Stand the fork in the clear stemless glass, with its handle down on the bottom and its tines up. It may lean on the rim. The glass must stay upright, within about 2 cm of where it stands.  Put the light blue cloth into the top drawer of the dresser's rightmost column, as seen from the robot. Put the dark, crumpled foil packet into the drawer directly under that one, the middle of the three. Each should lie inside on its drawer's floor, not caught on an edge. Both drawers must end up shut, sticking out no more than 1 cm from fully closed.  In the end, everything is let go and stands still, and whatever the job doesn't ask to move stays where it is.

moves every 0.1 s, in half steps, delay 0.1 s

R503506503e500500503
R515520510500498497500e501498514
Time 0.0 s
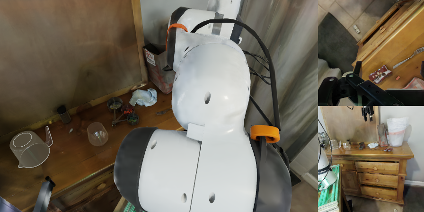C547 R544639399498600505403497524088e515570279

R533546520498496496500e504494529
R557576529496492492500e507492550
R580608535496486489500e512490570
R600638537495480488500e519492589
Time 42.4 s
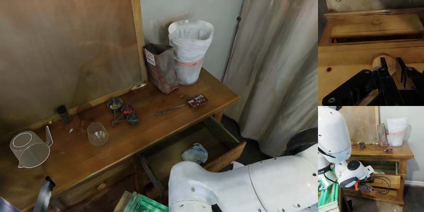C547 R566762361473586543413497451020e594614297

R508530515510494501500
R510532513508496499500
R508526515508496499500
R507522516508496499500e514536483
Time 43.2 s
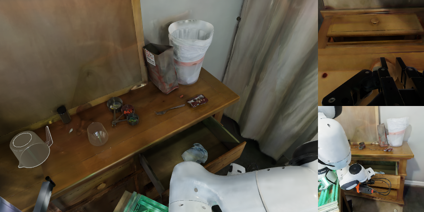C547 R566767362471585544414497448020e597620293

R507508511507498498500
R504506508
R502504507
R501500506
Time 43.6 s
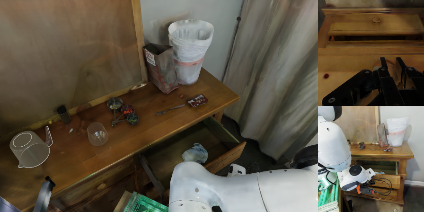C547 R567768363471584545415499447020e598622292

R502496504
R500494503
R502494501
R500496500
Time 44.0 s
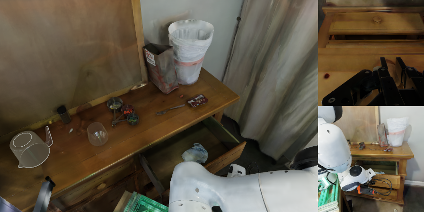C547 R567768364471584546415500447020e598623292

hold
hold
hold
R498498496
R498498496
R498498496
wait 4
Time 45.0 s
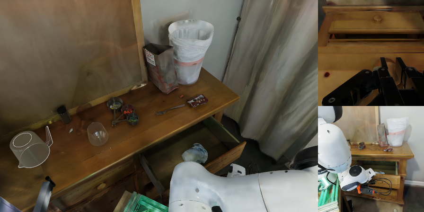C547 R567768364471583547415500447020e598623292

hold
hold
hold
hold
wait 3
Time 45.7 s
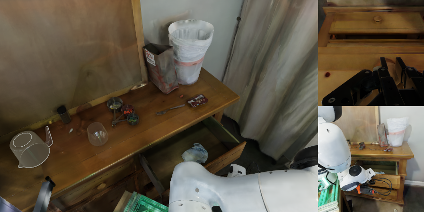C547 R567767363471584547415500447020e598622293

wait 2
R493502512
R486502523
R479502535
R475504542
R468504557
R457502571
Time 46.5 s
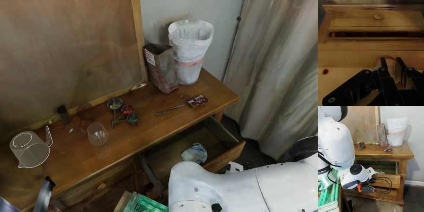C547 R565767367471584547415500447020e597622299

R447502586e486508598
R442502595e482512597
R447500586
R445500587
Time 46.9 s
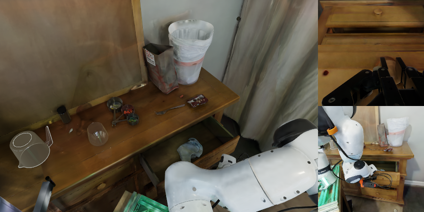C547 R559768376472585545415500447020e595621313

R444500592505502504500
R446502590505502504500e485526565
R441502599506502505500
R437504604506502505500
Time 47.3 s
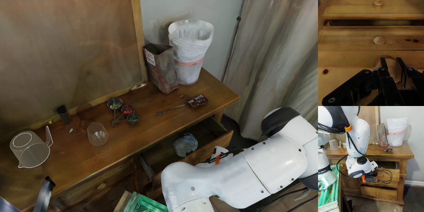C547 R553767386472585545415500447020e591621323

R438506602507500504500
R436508605506502505500
R433510608506502505500
R436510605505504507500
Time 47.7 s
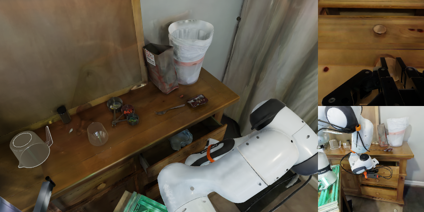C547 R546767397471584546416501446020e587622332

R439508601505506507500
R444508592505506507500e481538547
R452508580504506508500e486538538
R458510569505506507500
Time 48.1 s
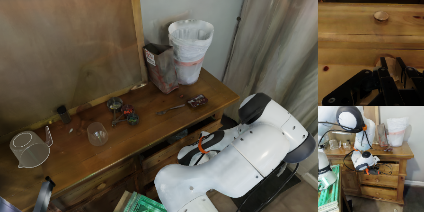C547 R539766408471583547416501446020e583624340

R469512552503504505500
R471512547501504506500
R474512543501506506500
R474512543501506506500
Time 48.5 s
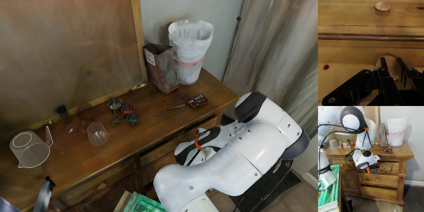C547 R536766413471583548416502445020e581625343

R474512543501506506500
R474512543501506506500
R473512545501506506500e497530516
R475512542499506507500e500530513
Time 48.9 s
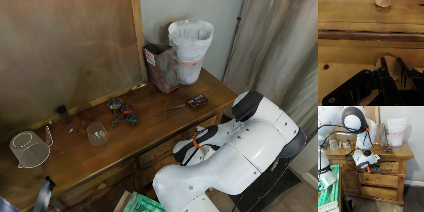C547 R535766415471583548416502446020e580625344

R478512536501504506500
R483514530
R484514526
R485514524
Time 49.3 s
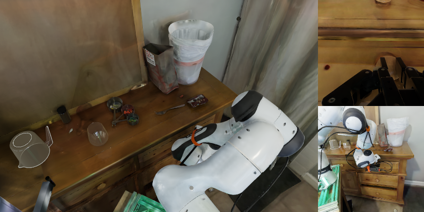C547 R534766417471582549415501447020e580626345

R485514524
R488514521
R491512514
R493508512
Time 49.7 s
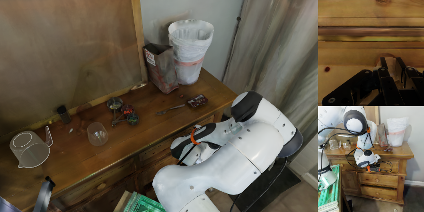C547 R533767419471582549415501448020e580628346

R493504512
R493500512
R493498512
R493496512
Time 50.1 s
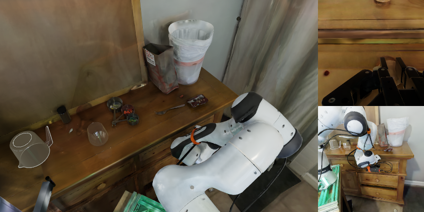C547 R533768419470582548415500448020e580629346

R493496512
R506510490
R520524467
R525528458
R532548446497500500540
R537564440494500501540
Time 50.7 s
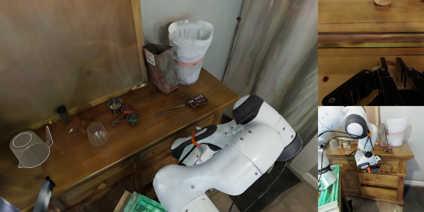C547 R534771417470582548415499448021e581632345

R536570439493500499540
R529580446490498499540
R523588454488498498534
R521594460487496500525
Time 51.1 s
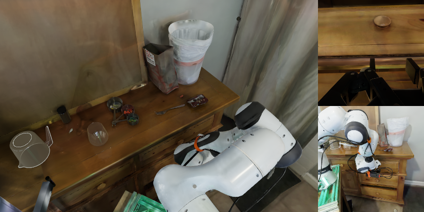C547 R538782412471584545414498449055e584639344

R517576467488496498516e504548501
R513580475490496497507
R511584478490498497500
R510594479488498495500
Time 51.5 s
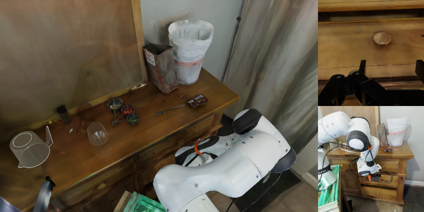C547 R539794410470586541415495448076e584649345

R510580479491498495500
R506584487491498495500
R504586493492498494500
R504592495492498494500
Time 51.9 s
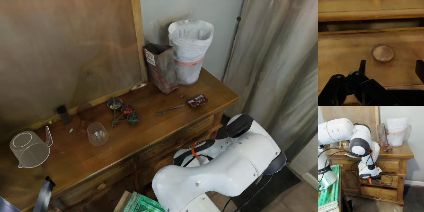C547 R538806411471588538415494448076e581658348

R506574492492498494500
R502558504494498495500
R498542512495498496500
R497530516
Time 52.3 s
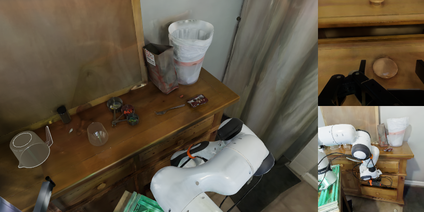C547 R535816413472589537415495448076e576666351

R497524513
R499518507
R500514503
R503510500
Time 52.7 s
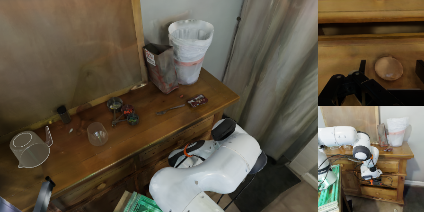C547 R533819418473589537415496447076e572670354

R503506500
R501506498
R501504498
R501506496
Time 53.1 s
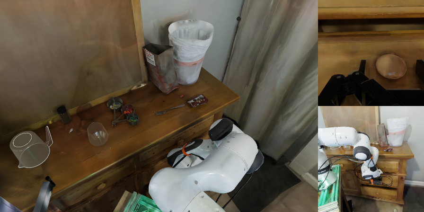C547 R532820421473589537415496447076e571671355

R505504491494502501500
R507502488
R507500488
R507500488
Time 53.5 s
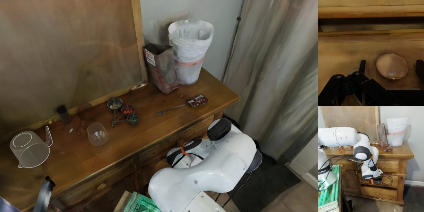C547 R531821421473589536415496447076e570671356

R506500487
R506498487
R507498488
R507498488
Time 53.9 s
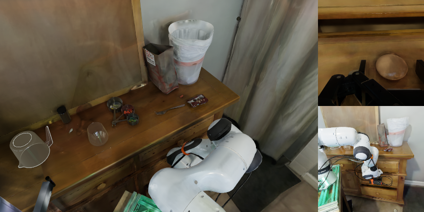C547 R531821421472589536415495448076e570671356

R506496490
R504496493
R501494496
R500492497
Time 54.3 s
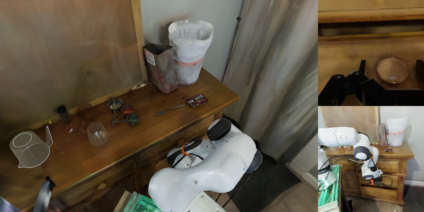C547 R532822420473590535415495448076e570671356

R500494497
R500496497
hold
hold
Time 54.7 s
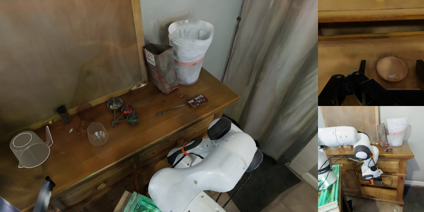C547 R532821420473590535415494448076e570670356

hold
hold
hold
R499500502500500500460
R499500502500500500460
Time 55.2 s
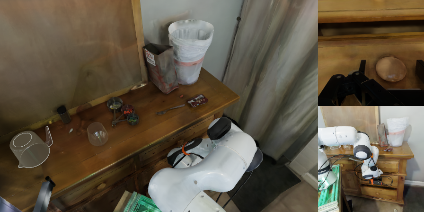C547 R532821420473590534415494448075e570670356

R499500502500500500460
R499500502500500500460
R499500502500500500460
R499500502500500500460
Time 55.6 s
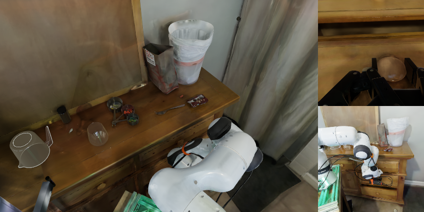C547 R532821420473590534415494448045e570670356

R499500502500500500460
R499500502500500500460
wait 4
R510500482
R522500464
R537498437
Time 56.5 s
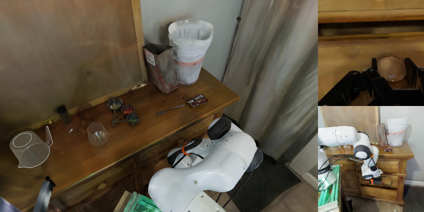C547 R533821420473590534415494448046e570670356

R552498413
R557498407
R562498398
R564500395
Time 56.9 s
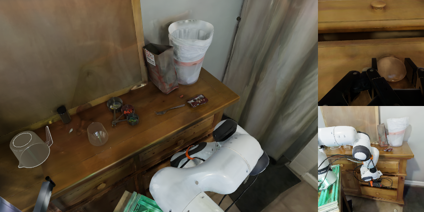C547 R537821412473590534415494448046e575669352

R563500396
R563500394
R563500394
R563500396
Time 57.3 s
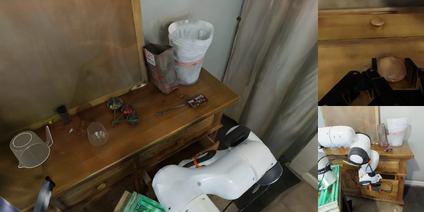C547 R545821400472590534415494448046e583669343

R562500398
R562500398
R559500401
R559500401
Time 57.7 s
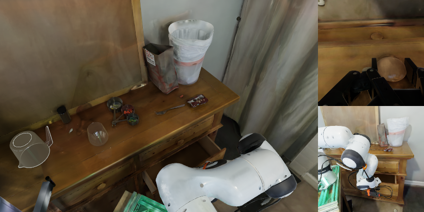C547 R553821387472590534415493448046e590668333

R559500401
R558500403
R557500404
R552500410
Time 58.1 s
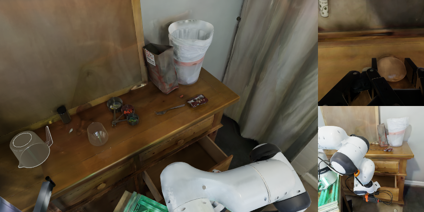C547 R561821374472590534415494448046e596667321

R545502421
R537502434
R527502452
R521502460
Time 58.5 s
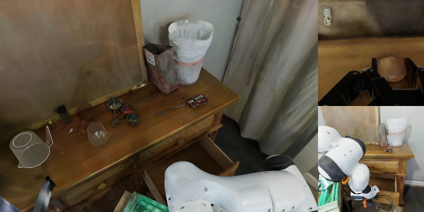C547 R567821364473590534415494448046e600666310

R517502467
R516502469
R516502469
R516502469
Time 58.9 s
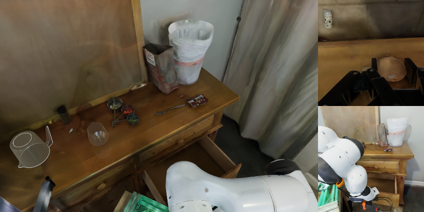C547 R569821360473590534415494448046e600665306

R516502469
R516502469
R513502472
R511502478
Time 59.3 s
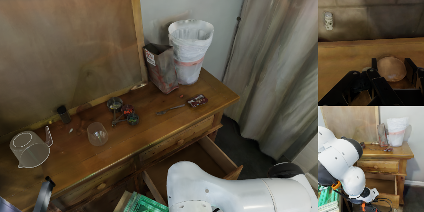C547 R571821358473590534415494448046e601665303

R507502482
R504502485
R504502485
R504502485
R504502485
R504502485
R504502485
R504502485503500500516
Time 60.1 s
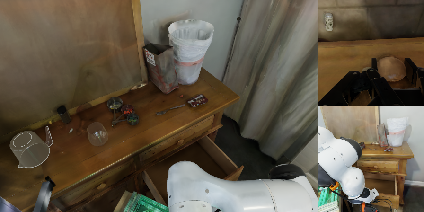C547 R571821357473590534415494448046e601665302

R504502485503500500516
R504502485503500500516
R506500490504500498511
R503496503507498498500
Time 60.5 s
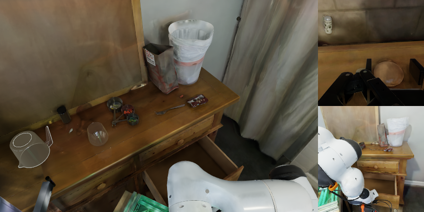C547 R572821354473590533415493449061e601665301

R499496510506498499500
R496496515
R494498516
R495500512
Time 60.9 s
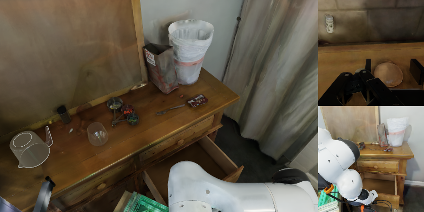C547 R573820354473590534415494448062e601665299

R498502506
R500504500
R501504498
R515458489498500499526
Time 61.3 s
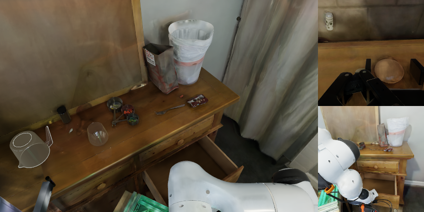C547 R572820355472590535415494447062e601664299

R527412481497498497526
R535368493492492494523
R539334506486484488514
R531320526480478486505
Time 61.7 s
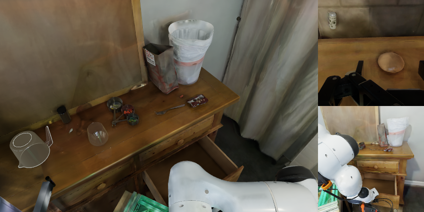C547 R575812355474590535416496446085e602657299

R515362520479482490500
R507364529476482491500
R500370544478480489500
R498364561478478489500
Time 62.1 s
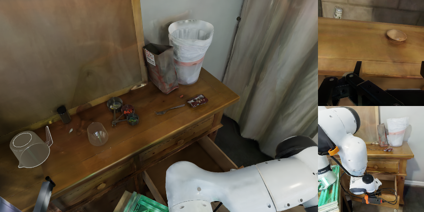C547 R578793361475593526423497437087e599633310

R490362583477474486500
R484362597479472485500
R479364603480470486500
R478368604482470485500
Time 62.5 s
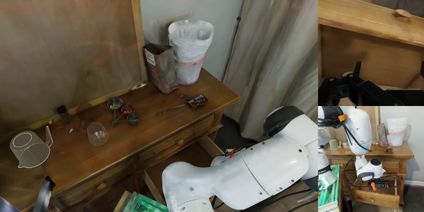C547 R576776374476596515434496425087e590615320

R479368597484470484500
R481370594486472486500
R479366587489472485500
R476362584490470487500
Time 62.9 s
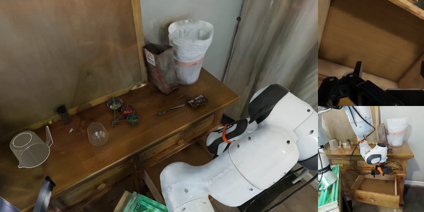C547 R571758390479598505449493414087e578601324

R472356573492468488500
R470352567493468489500
R468348557496468489500
R468346551498468490500
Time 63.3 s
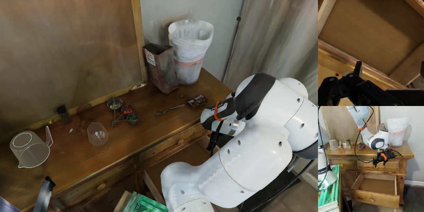C547 R565739402482598498464491407087e568590323

R469354555499468489500
R471362562499468489500
R477380580502468488500
R480392598503468490500
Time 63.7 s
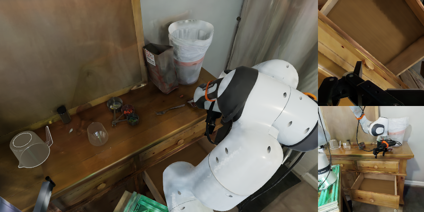C547 R559719410486599494481491402087e558582320

R488418608505470491500
R493438611505474491500
R496456611506476492500
R500472615506478492500
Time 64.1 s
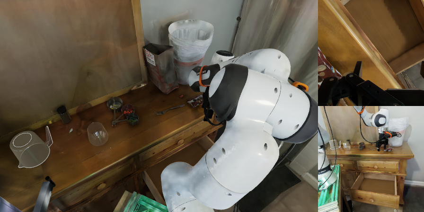C547 R557706423492599494496494400087e555582323

R503484618508478494500
R505490619508478494500
R503494602507484495500
R503494593504486495500
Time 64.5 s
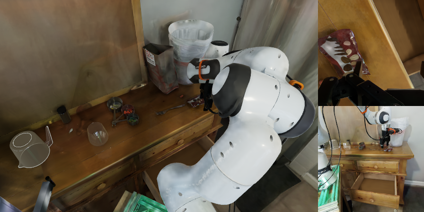C547 R557703436496600497508497400087e558587329

R503494583504488495500
R503492578504490495500
R501494571505490494500
R500494562505492494500
